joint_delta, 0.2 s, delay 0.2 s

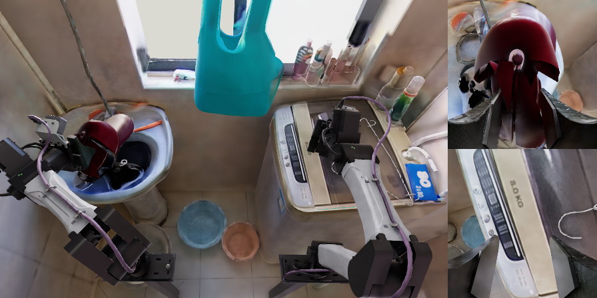R joints -2 67 58 -32 9 12, 328 -303 982, 73 -19 -65, -29 -96 -4, 61. L joints 56 69 60 -35 60 36, 274 426 1029, 92 -20 -34, -19 -98 6, 44. Camera -160 24 1664, 57 -1 -82, 1 -100 1

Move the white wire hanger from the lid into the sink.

R481580537473676676488 L504481481532473491456
